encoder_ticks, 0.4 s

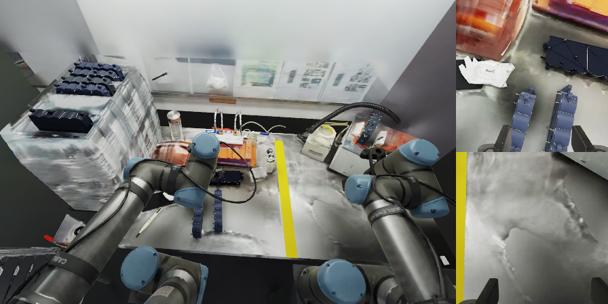R joints -90 -58 -130 -71 91 -1, 311 -440 234, 21 0 -98, 0 -100 0, 88. L joints -101 -62 -131 -66 98 -28, 311 149 226, 25 9 -96, 31 -95 -1, 61. Camera -125 52 947, 63 1 -77, 6 -100 3
1021,1386,566,1239,3080,2041,88,902,1346,562,1296,3166,1725,61

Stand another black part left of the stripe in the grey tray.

1021,1386,566,1239,3080,2041,88,792,1268,422,1517,3154,1745,62
